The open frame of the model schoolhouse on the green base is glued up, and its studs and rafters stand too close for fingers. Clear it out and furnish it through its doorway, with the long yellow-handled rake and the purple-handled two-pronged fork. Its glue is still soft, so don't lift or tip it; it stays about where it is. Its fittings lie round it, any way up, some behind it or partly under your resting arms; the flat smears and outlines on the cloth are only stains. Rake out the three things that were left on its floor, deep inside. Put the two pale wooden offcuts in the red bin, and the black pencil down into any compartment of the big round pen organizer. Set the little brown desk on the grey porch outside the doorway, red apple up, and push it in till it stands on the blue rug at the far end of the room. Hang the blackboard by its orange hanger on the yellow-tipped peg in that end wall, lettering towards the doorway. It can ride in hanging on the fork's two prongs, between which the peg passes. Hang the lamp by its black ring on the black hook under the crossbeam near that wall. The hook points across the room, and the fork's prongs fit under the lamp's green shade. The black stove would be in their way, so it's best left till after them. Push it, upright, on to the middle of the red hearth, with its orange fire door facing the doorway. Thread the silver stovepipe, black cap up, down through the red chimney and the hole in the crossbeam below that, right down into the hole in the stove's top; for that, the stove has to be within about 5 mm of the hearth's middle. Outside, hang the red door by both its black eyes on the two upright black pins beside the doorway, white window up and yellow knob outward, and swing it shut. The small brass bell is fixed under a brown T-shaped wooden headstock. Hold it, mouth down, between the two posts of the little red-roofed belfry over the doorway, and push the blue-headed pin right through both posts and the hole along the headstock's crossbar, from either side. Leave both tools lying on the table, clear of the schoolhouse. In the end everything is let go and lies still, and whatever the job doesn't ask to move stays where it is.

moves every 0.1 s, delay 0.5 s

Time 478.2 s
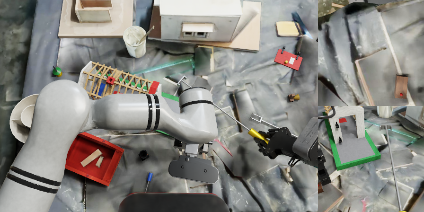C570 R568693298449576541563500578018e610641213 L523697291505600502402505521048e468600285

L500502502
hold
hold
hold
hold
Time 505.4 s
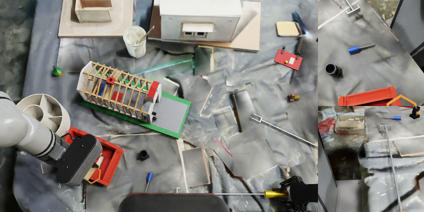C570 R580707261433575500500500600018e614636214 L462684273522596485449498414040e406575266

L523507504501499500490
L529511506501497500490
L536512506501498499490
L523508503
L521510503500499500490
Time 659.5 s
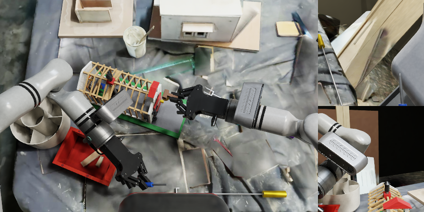C570 R505670319409525533534501594008e604647244 L494677264567534434463438431010e419618281

L496499511488485503490
L496498513488485503490
L496498515489485503491
L496498518489484504490
L495498519489484504490
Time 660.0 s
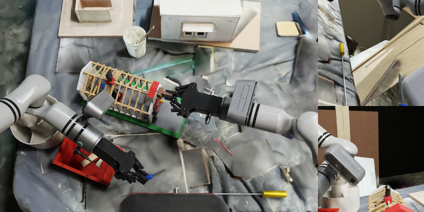C570 R504669320409525532534501594008e602648245 L494676269584524451486422439010e410620275

L494497521489485503491
L494496523489485503490
L495496522490486503491
L495497519491488503490
L496498515493490502490
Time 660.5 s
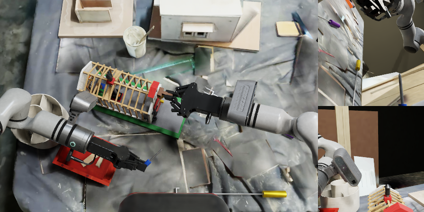C570 R504670320409525533534501594008e602648245 L493674278593520470506410456010e403619269

L497499509496494501490
L497500507497495501490
L498499508496495501490
L497499508496495502490
L498499507497495502490
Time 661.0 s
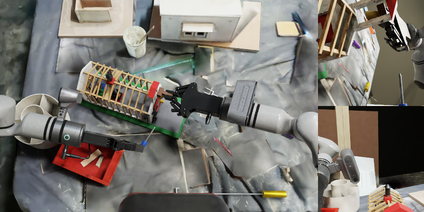C570 R504670320409525533534501594008e602648245 L492672287597521486516405472010e399616266

L497499507497495501490
L497499508496495501490
L498500506497497501490
L498500502
hold
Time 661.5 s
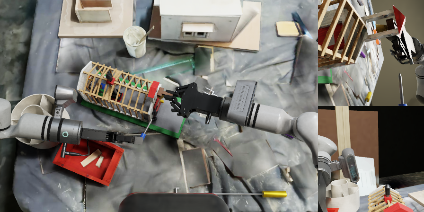C570 R504670320409525533534501594008e602648245 L491671290597522493520404479010e397614264

hold
hold
L499500506497496501490
L499499512495493501490
L498499513496493501491
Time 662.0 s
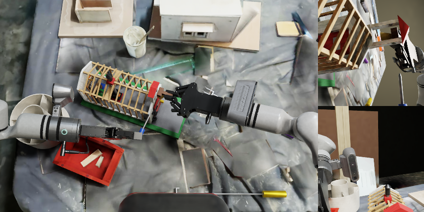C570 R504670320409525533534501594008e602648245 L491670293597523496522404483010e396612263

L498500507498496501490
L499500505
L501500506
L502500508
L503499507499500500490
L503499507
L503499504
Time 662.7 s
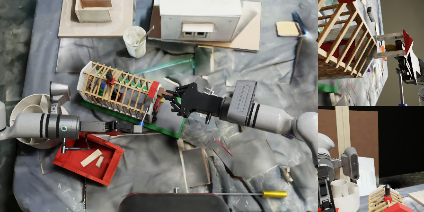C570 R504670320409525533534501594008e602648245 L490670297597524503524403490010e396611263

L502500501
hold
hold
hold
R498502500501499501494 L502500503500498500490
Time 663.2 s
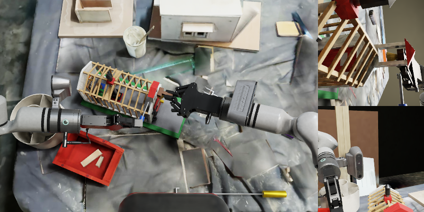C570 R504670320409525533534501594008e602648245 L491670300597524503525403491010e397611265

R495503500502500502494 L503500505
R496501500 L501500503
hold
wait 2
R498500500
R497500501
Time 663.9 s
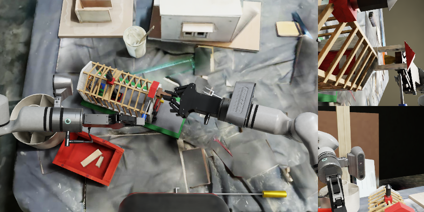C570 R503670320408523533534500594008e601649245 L492670302597524504525403492010e397611265

R496500500
R496500501
R496500501
R497500501
R497500501
R496500501
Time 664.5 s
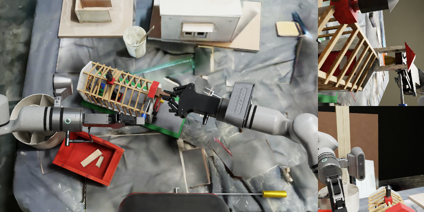C570 R503670320408523533534500594008e600650245 L492670302597524504525403492010e397612265

R496500501
R496500501
R498501500
R499500500
hold
